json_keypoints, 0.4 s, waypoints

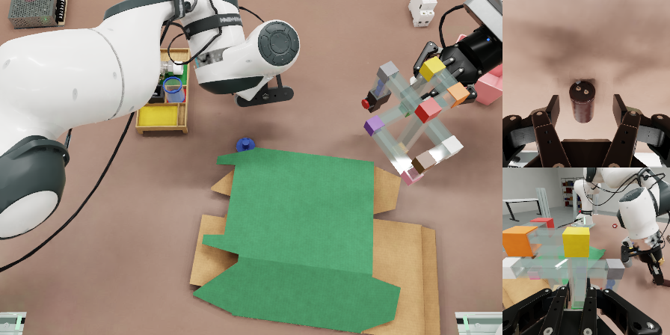R 431 -309 201, -41 80 -44, 89 46 1, 24. L 633 -13 32, 53 12 -84, -19 98 2, 62. Camera 20 -6 834, 40 -1 -92, -1 -100 1
{"right": {"points": [480.3, -404.3, 253.4, 411.2, -318.8, 200.5, 450.5, -298.2, 201.2]}, "left": {"points": [569.9, -28.3, 132.4, 625.5, 26.9, 32.6, 641.4, -53.6, 30.7]}}

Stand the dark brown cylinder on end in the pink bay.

{"right": {"points": [480.5, -404.1, 253.5, 422.2, -312.9, 200.8, 439.9, -303.6, 201.1]}, "left": {"points": [583.3, -26.7, 116.6, 637.7, 25.8, 14.9, 653.1, -54.6, 14.5]}}
